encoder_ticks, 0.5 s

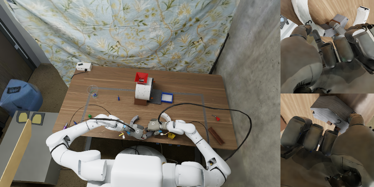R joints -52 -54 -26 -115 -49 41 27, 358 -64 38, 2 3 -100, -51 -86 -4, 33, tips -37 -151 234, -35 -196 235, -9 -152 134, 12 -153 130, 32 -157 124. L joints 22 66 56 -131 65 -46 -8, 317 41 87, 38 0 -92, 3 -100 1, 4, tips -47 161 223, -48 174 223, -23 155 128, -2 156 126, 18 164 119. Camera -106 5 1329, 54 2 -84, 6 -100 1
1457,1437,1753,737,1492,2511,2353,33,-37,-151,234,-35,-196,235,-9,-152,134,12,-153,130,32,-157,124,2303,2794,2687,556,2786,1528,1959,4,-47,161,223,-48,174,223,-23,155,128,-2,156,126,18,164,119

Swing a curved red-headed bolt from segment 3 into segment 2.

1457,1437,1753,737,1492,2511,2353,0,-37,-151,234,-34,-195,235,-9,-152,134,12,-153,130,32,-157,124,2457,3017,2637,421,2755,1836,1953,7,-47,161,223,-48,174,224,-23,155,128,-2,156,126,18,164,119
